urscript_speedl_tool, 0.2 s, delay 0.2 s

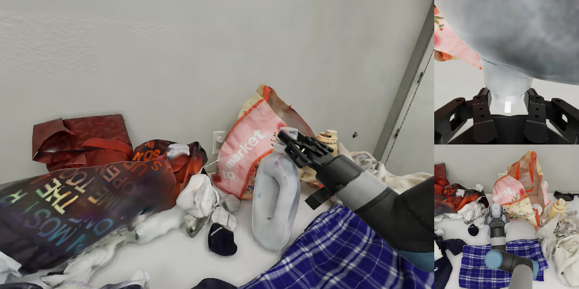R 193 104 400, -52 -40 75, -82 0 -57, 43. Camera 404, 2 32 95, 100 -5 0

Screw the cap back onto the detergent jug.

speedl(in_tool([0.008, 0.000, -0.003, 0.00, 0.00, 0.00]), a=5)
rq_move(247)
